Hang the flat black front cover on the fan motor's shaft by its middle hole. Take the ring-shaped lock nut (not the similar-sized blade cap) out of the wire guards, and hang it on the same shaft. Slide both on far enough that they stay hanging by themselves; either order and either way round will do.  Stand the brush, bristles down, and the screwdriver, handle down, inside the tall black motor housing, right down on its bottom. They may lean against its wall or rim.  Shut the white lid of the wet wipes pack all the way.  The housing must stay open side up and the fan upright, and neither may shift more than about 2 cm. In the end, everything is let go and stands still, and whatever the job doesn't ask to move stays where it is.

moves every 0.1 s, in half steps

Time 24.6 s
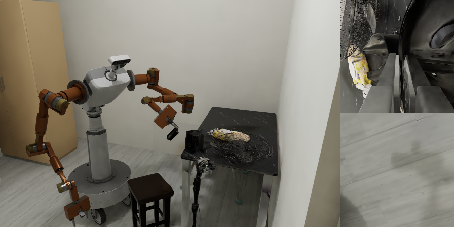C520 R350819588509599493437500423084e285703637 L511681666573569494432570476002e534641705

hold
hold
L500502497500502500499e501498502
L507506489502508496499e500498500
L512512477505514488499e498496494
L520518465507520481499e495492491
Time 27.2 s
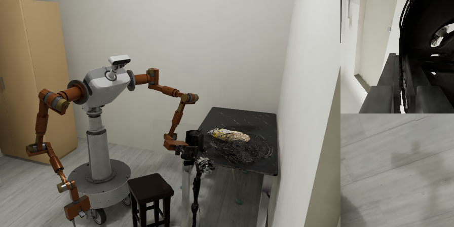C520 R350819588509599493437500423084e285703637 L522708625543498410587526541002e528634695

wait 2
L502504490e499500498
L508508472e492502494
L510506468e491502492
L504502483e495500497
L502500496
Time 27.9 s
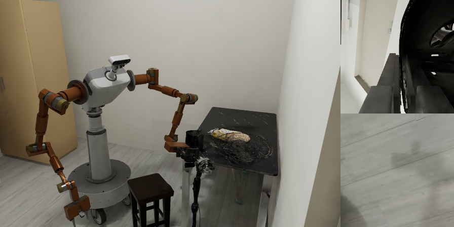C520 R350819588509599493437500423084e285703637 L523709620543498410588525541002e527634694

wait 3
L500500497
L503500497
L503500497
L503500497
L502500496
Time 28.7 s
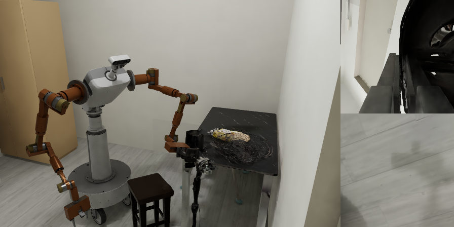C520 R350819588509599493437500423084e285703637 L523709619543498410588525541002e527634694

L502500496
L502500496
L503500495
L503500495
hold
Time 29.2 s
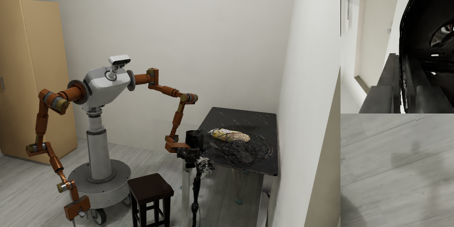C520 R350819588509599493437500423084e285703637 L524709619543498410588525541002e527634694

L500500497
L502500496
L503500495
L503500495
hold
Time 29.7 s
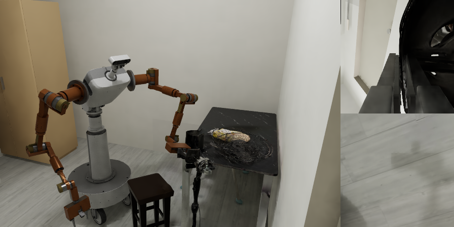C520 R350819588509599493437500423084e285703637 L525709618543498410588525541002e527634694

L500500497
L502500496
L502500493
L502500493
hold
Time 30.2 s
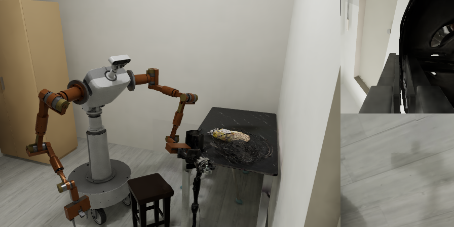C520 R350819588509599493437500423084e285703637 L525709617543498410588525541002e527634694

L500500497
L502500496
L502500496
L503500495
L502500496
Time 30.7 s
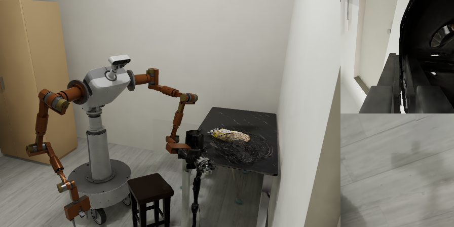C520 R350819588509599493437500423084e285703637 L526709616543498410588525541002e527634694

L502500496
L502500496
L502500496
L502500496
L502500496
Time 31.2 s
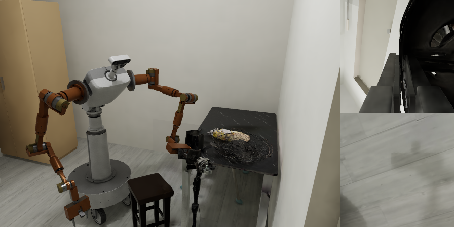C520 R350819588509599493437500423084e285703637 L526709615543498410588525541002e526633694

L502500496
L502498496
L502498496
L502500493
L502500496
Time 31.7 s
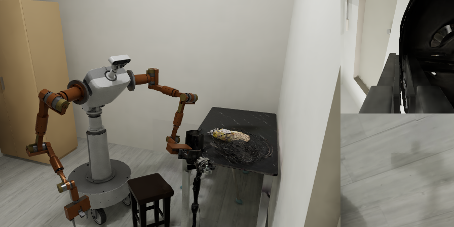C520 R350819588509599493437500423084e285703637 L526709614543498410588525541002e526633693

hold
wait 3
L509502482e495502497
L524506451e488502492
L525502445e487502490
L511500473e493502495
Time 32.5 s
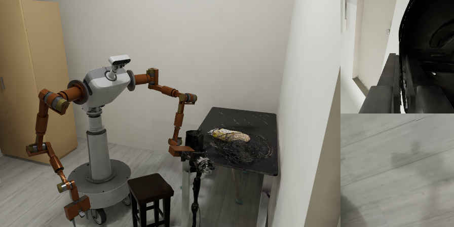C520 R350819588509599493437500423084e285703637 L531709606544497410587525542002e525633692

L502500493
hold
hold
hold
L500500500500498500531
L500500500500500500531
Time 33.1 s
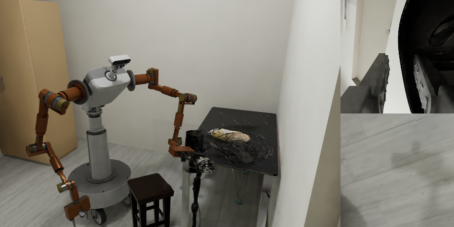C520 R350819588509599493437500423084e285703637 L531709605544497410587525542024e524633692

L498500501500500500516
hold
hold
hold
hold
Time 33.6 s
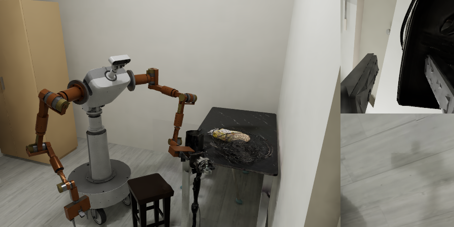C520 R350819588509599493437500423084e285703637 L530709605544497410587525542032e525633692

hold
L496482511
L490462522
L489432527492494499500
L487412532484486500500
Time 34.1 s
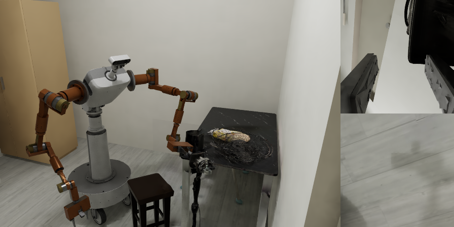C520 R350819588509599493437500423084e285703637 L528699610547494412586527544032e527628693

L493446519491490502500
L498486504
hold
hold
L498458507493494501524
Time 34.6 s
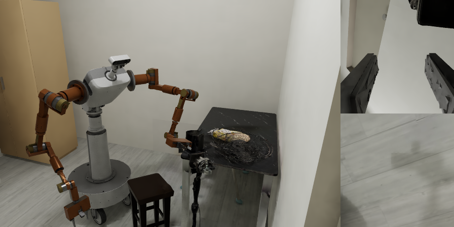C520 R350819588509599493437500423084e285703637 L528693612550491414584529546041e527625693

L496416514487488500524
L498440507490494501507
L501484502
hold
hold
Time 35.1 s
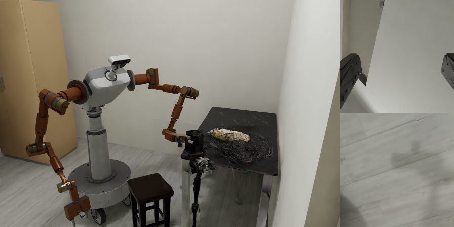C520 R350819588509599493437500423084e285703637 L527683613553487416582531547057e529621693

hold
L504498499498498501500e500502500
L519492495494492508500e503502503
L541484489487484519500e508504509
L563476488481476527500e513506512
L583472493472468534500e515508518
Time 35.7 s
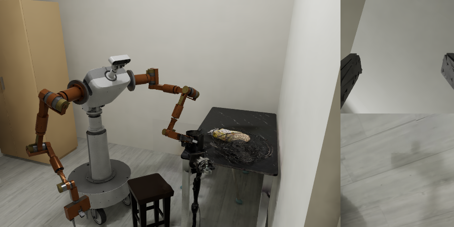C520 R350819588509599493437500423084e285703637 L538679611567487426568550553057e531622696

L601472499465462542500e519512523
L614474508460456549500e523512528
L627478524454450554500e526512531
L631490541448446559500e527516535
L633504558442440562500e529518538
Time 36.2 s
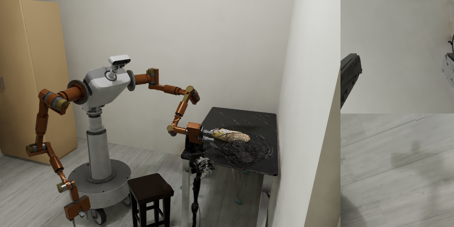C520 R350819588509599493437500423084e285703637 L570674617594506466509592539057e537625704

L625520570438434566500e529518541
L612536580436432567500e529518544
L593548586435430568500e531518549
L575556586433426567500e531520549
L553560578435424565500e527520548
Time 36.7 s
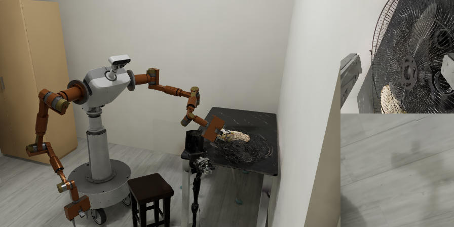C520 R350819588509599493437500423084e285703637 L595686638581558508448578464057e545630715

L532562569436426564500e526520549
L516556557441428560500e526518549
L505548543447430558500e520518546
L496536529451436554500e516518541
L493524519459442548500e515516540
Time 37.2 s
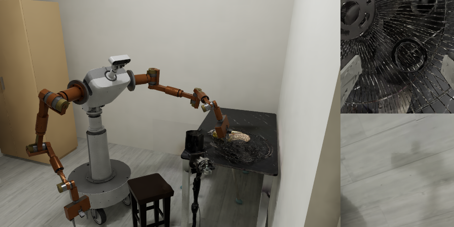C520 R350819588509599493437500423084e285703637 L597698650532595506466517407057e550635726

L493516514465450540500e511512532
L494508505472460532500e510510528
L495504504479472525500e507508520
L498500501489484515500e503504510
L500500500497494505500e500502503
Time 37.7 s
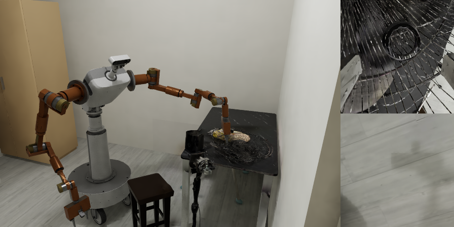C520 R350819588509599493437500423084e285703637 L596700652509599493492493401057e552637732

hold
hold
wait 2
L503526497e496510495
L509576492e484530484
L509588492e480534480
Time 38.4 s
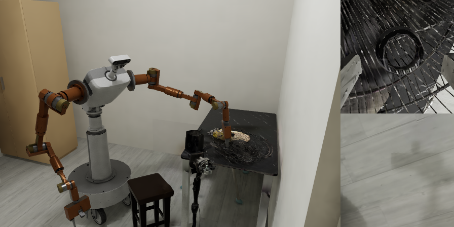C520 R350819588509599493437500423084e285703637 L597709650509599492493493401057e551640730

L502546496e490518488
L499510498
hold
hold
hold
L500498500500500500469
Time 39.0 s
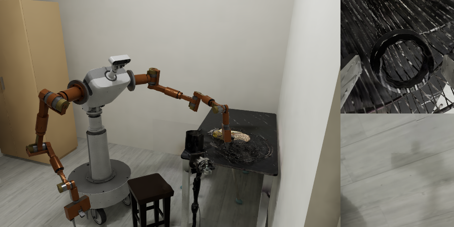C520 R350819588509599493437500423084e285703637 L597713650509599493493493400050e549642729

L500500500500500500469
L500500500500500500484
L500500500500500500484
L500500500500500500484
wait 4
L497476503
L491452505
L481424511499504490490
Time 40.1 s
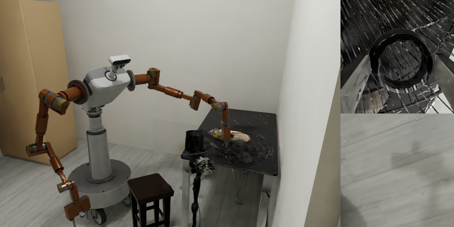C520 R350819588509599493437500423084e285703637 L595706651510599492492493401042e551640732

L470410517500506482490
L464406522502508477490
L461408525503510476490
L457410526502510477490
L457410526500508479490
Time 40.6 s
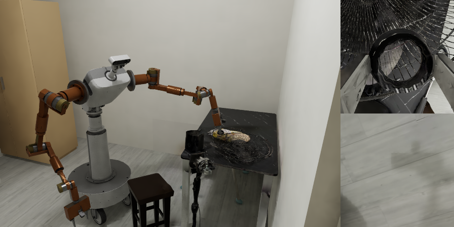C520 R350819588509599493437500423084e285703637 L584682657529595493483498401042e557634743

L454410526502506480490
L451410526501506483490
L451412526501506483490
L451412526501506483490
L450412524500506484490
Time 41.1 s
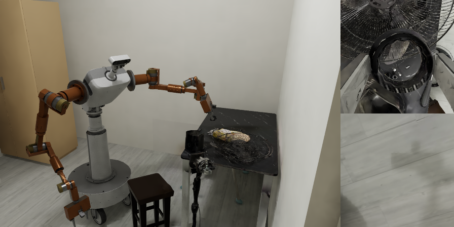C520 R350819588509599493437500423084e285703637 L571659664544590493478503403042e558626744

L448412525501506486490
L470450515501504492490
L491486502
hold
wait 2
L502506499500498497490e499502496
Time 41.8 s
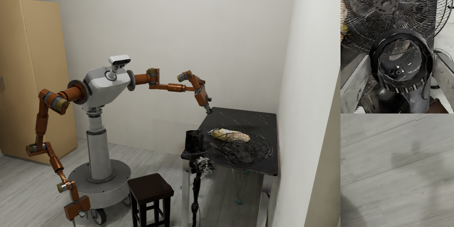C520 R350819588509599493437500423084e285703637 L566650666548587491476504403042e558623742

L505522493504494489490e496504485
L506540485506490476490e490508469
L503556476506488466490e484516456
L497568469505490459490e479522447
L489572462503494451490e473526439
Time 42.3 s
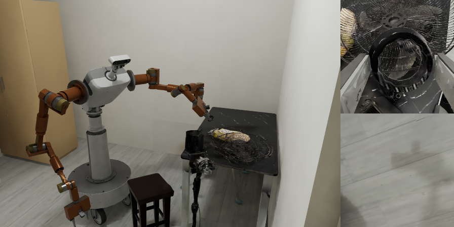C520 R350819588509599493437500423084e285703637 L567663661572570500489512401042e555626734

L477572457497502447490e469532435
L460572453493512448490e464536436
L443570448487520451490e461540438
L429568450484528456490e458542441
L419566456483532464490e459540448
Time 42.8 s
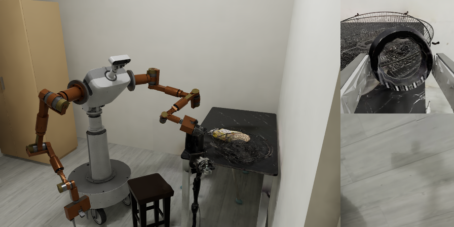C520 R350819588509599493437500423084e285703637 L554681648593531482479506403042e545636718

L417560463482534473490e461538454
L421552472485532482490e468532465
L438540482490524488490e474524475
L461524491495516494490e484516484
L483510496499506498490e495506494
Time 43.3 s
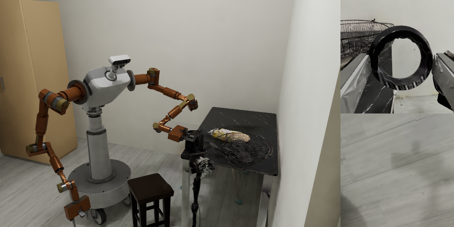C520 R350819588509599493437500423084e285703637 L539691643590516459459501409042e538642710

hold
hold
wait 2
L499506490496506498490e499500498
L500524463488520492490e495500494
L498548439486536486490e490502485
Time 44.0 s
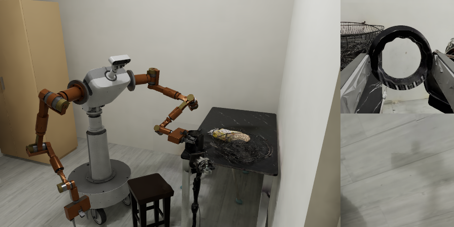C520 R350819588509599493437500423084e285703637 L539695637586509449449497414042e538643709

L490566430487550485490e487502482
L481576435493554485490e487502482
L480574454500548487490e487504485
L485550476502534493490e492502491
L495520491502514496490e497500497
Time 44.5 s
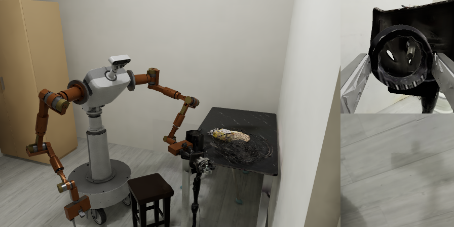C520 R350819588509599493437500423084e285703637 L535711625560500420420500440042e535643706

hold
hold
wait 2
L508508478e494502492
L521520438e479508481
L525520430e476508478
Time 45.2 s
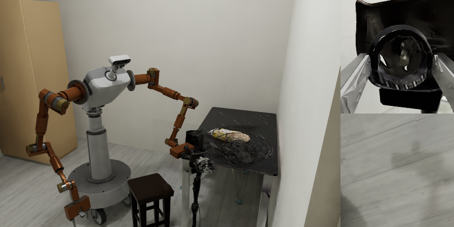C520 R350819588509599493437500423084e285703637 L538713617560499420420501440042e533644704

L512510464e487502488
L501502492
hold
hold
hold
L500500500498500501519
